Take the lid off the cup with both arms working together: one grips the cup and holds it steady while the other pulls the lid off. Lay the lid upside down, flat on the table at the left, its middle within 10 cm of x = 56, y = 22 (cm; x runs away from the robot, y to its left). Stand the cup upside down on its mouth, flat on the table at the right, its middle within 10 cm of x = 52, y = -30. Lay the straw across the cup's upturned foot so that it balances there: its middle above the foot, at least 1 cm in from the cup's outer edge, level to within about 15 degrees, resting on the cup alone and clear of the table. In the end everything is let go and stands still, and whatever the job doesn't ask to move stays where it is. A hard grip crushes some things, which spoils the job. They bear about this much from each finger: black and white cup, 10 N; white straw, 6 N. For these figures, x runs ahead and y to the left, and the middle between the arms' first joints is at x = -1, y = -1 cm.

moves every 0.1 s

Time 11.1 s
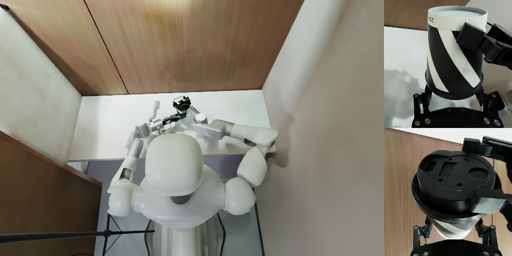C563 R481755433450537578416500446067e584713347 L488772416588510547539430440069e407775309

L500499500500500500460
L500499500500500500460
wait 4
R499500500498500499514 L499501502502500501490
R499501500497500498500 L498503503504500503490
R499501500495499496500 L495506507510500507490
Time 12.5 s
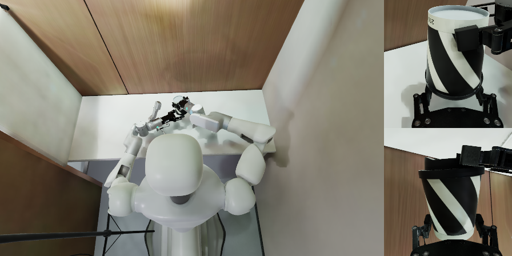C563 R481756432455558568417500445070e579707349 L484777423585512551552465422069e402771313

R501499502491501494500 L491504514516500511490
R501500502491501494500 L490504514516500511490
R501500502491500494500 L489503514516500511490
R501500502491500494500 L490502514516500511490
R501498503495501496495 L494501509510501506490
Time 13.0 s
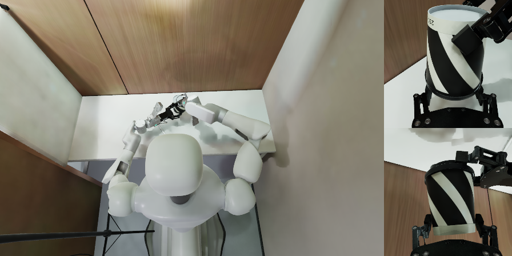C563 R480757432462573557417499445070e572702351 L479778430583513555555498417069e401768317

R502498503499501499495 L498501503503501502490
R503499502501500500493
R503499502501500500493
R503500502500501500495 L500502499
R502500502500501500495 L500502499
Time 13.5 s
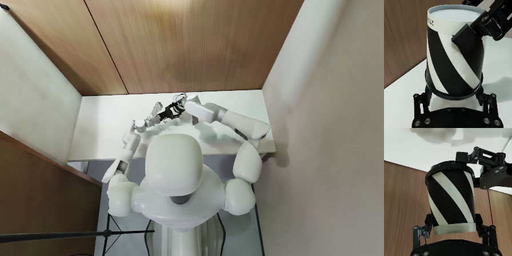C563 R480757432462573557417500445068e571702352 L479778430583513555555500416069e400767317

R502500502500501500507 L500504499503500503490
R502500502 L499506500506500505490
R503499502 L500507500507500505490
R503499503 L500507500507500505490
R503499503 L500508500507501505490
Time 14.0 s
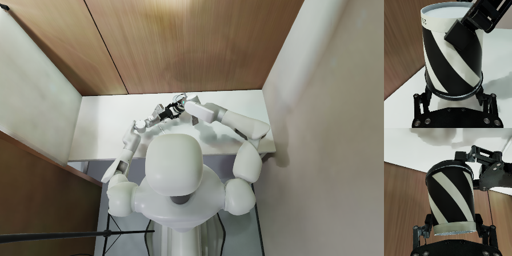C563 R480757432462573556417499445068e571702352 L478779431581512557556512418069e400767317

R502499503 L501509499507501506490
R503499503 L500508500508501506490
R502497504 L500508500508500506490
R503497504 L500509500507501506490
R503496504 L501510499507501506490
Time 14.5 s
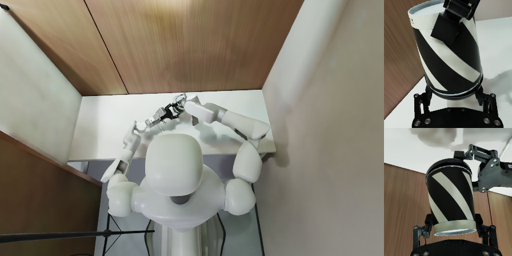C563 R480758432462574556417499445068e571702352 L477782432580512559553531421068e400767317

R502496505 L501511499506501505490
R503497504 L500507500506500503490
R503498504 L500507501502500501490
R504498503 L500508499
R504499503 L500507499
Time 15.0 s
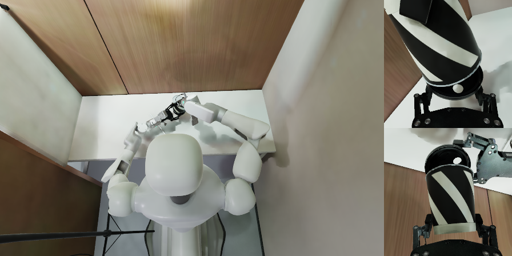C563 R480757432462573556417499445068e571702352 L477786432580512559551538423068e400767318

R504499504 L501506499497500498490
R504499504 L502507498494500496490
R505499504 L501507498494500496490
R504499503 L500505499496500497490
R504499503 L499502500
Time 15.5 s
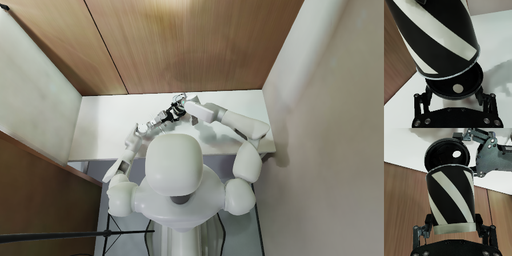C563 R480757432462573556417499445068e571702352 L478789431581513558552530420068e401768317

R504499503
R504499504
R505499504
R504499503
R503499502
R503499502
R503499502
R503499503
R503499503
R503499502
R503500502
R503500502
R502500502
R502500501
R502500501
R502500501
R502500502
R502499502
R502500502
R502500501
R517501498500503500500 L491500497498495499490
R531502494500505500500 L481499495496490499490
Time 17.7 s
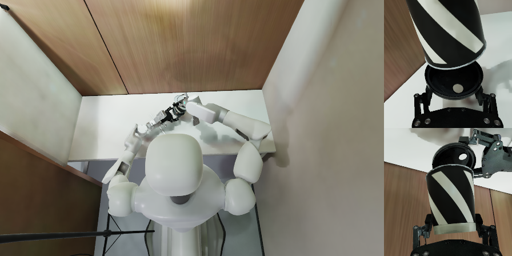C563 R484757432464573558415499447068e574702351 L475789431578513562557527422068e400769315

R535502493499506501500 L478499492495489499490
R533505491499506501500 L478497491496489499490
R535507491499507501500 L477498491496488499490
R532509492499506501500 L479498492496489499490
R531514492499506501500 L480499492496489498490
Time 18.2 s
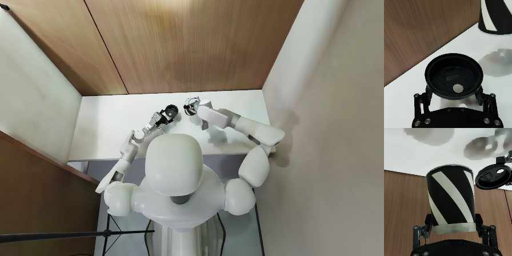C563 R500759428469573561410497457068e587704344 L464788428563517575573519434067e394771303

R532518491499506500500 L478500492495489498490
R532519491498505500500 L479501491495489499490
R531519492498505501500 L479501492496489499490
R532520492499506501500 L480502492496489499490
R530520491499505500500 L480504493496489499490
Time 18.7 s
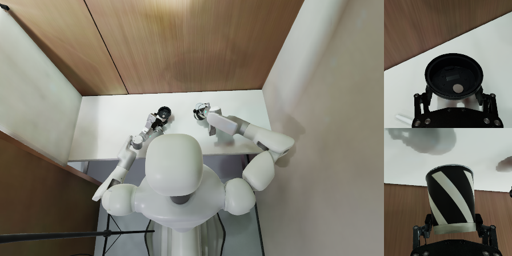C563 R514767424473573562406495465068e596708337 L453790425549522584584513448067e391772294

R531520491499505500500 L480503492496489499490
R532519491499506501500 L479504492495488499490
R531520491498506501500 L480502492495489499490
R530520491498505500500 L481502492496489498490
R531521491499505500500 L479502493496488498490
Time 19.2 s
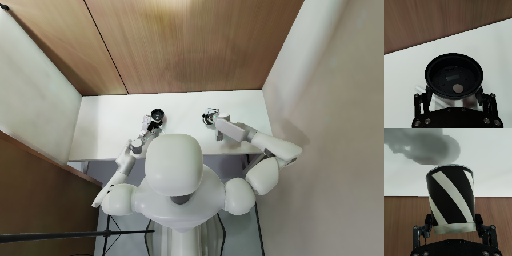C563 R531776420479574564403494475068e605712328 L441792421529530591594507468067e392773286

R529520491499505501500 L481504493496489498490
R528523491498504500500 L479502492496489499490
R527525492 L476504491494487499490
R521522494499502500500 L481502493496489498490
R515521495 L480503493496489498490
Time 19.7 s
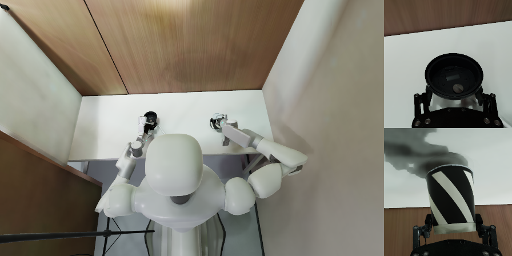C563 R543786417481574564402493480068e610715321 L430794418510537592599502488067e395776281

R511522496 L473506491494486498490
R508517497 L483502494497491499490
R504508498 L488505495499495499490
R502502500 L485510495499496500490
R501502500 L484512494498496500490
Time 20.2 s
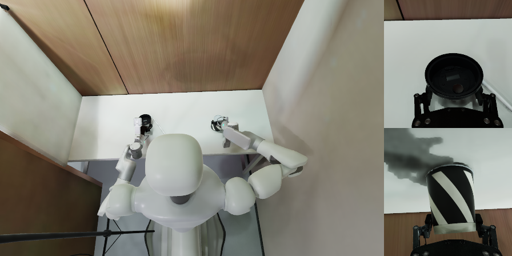C563 R545790416481575564402493480068e610717320 L422797415499541591600500501067e398777278

R502502500 L487510495498497500490
R502502500 L491508497
R501502500 L493508499
R501502499 L495508499
R501502499 L496508499
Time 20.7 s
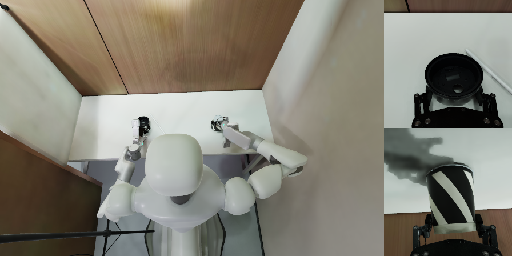C563 R545790416481575564402493480068e610717320 L417802414497543590600499503067e398777276

L496507499
R502501500 L496507498
R502501500 L497506498
L498504499
hold
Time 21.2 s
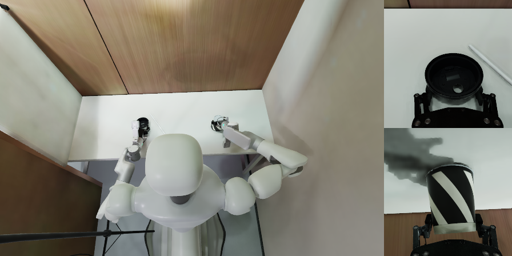C563 R545790416482575564402493480068e610717320 L416805413497543590600500503067e397777275

hold
hold
R500501500500500500514 L500500500500500500514
hold
R500499500 L500500498
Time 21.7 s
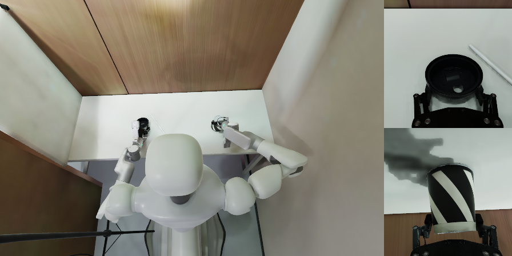C563 R545791416482575564402493480069e611717320 L416805413497543590600500503069e397776274

R500497500 L500500497
R501484497 L500495486
R501471494 L501490476
R508466496503500500500 L503484474500499500494
R515470496505500500500 L506479477499497500494
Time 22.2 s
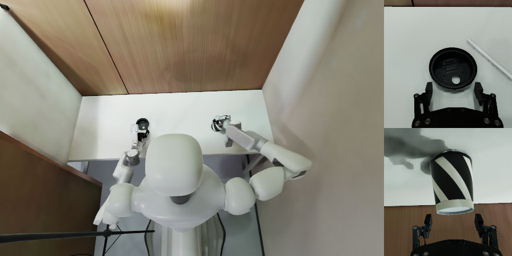C563 R546782414482575564402493480069e613715316 L416802405496543590600500504068e396775268

R526479495507500500500 L512481490498494500486
R532485496509500500500 L517487500497491499489
R530492496507501500500 L519490505498493498493
R529495495507501500500 L520492508498492497489
R532494495508500500500 L520496510497490498490
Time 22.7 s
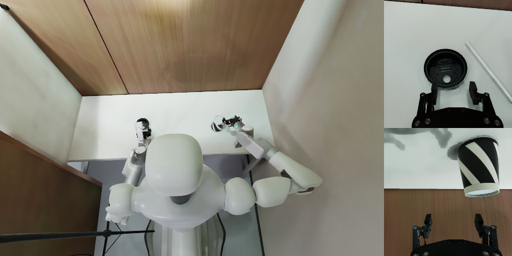C563 R562774412482564575402497479069e618716299 L423797404482549586598499521049e409781273

R533496495507500500500 L523497511497490498493
R533495495507501500500 L522497511497490498489
R535495495508501500500 L523498511497490498491
R534495495508501500500 L522498511497490498494
R520499496504501500500 L523498511496489498489
